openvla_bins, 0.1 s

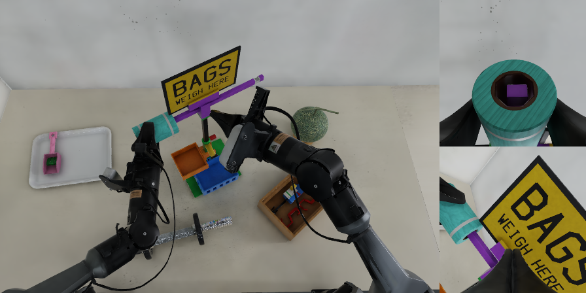R -3 -59 650, -74 -45 51, 34 -89 -30, 0. L -155 -26 754, 1 -90 43, 1 -43 -90, 54. Camera 1046, 0 -43 -90

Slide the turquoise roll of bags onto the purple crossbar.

128 128 128 128 128 128 0 131 126 129 128 129 128 32
